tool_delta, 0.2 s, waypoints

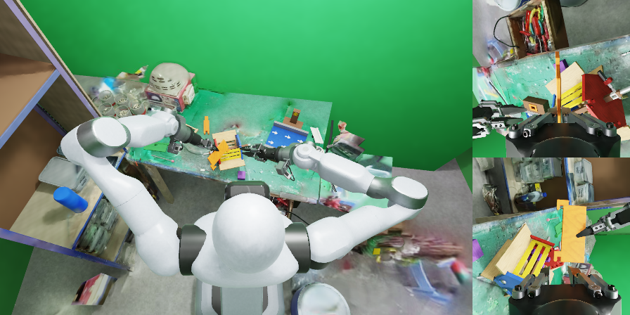R 37 1028 593, -82 45 35, -40 -89 23, 29. L -78 1024 594, 62 78 8, -72 53 46, 6. Camera 1247, 1 88 48, 100 -1 0

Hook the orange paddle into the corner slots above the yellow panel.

R474466508489498500499 L500495504494500512494
